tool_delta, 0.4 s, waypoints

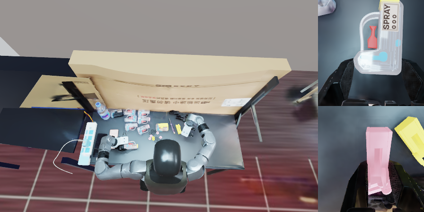R 219 1105 387, 1 100 -2, -89 2 46, 23. L -209 1104 268, 50 86 6, 11 0 -99, 56. Camera 1152, 1 89 46, 100 -1 0

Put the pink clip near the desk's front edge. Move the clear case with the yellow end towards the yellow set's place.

R524486501498501501488 L482502494496500505488
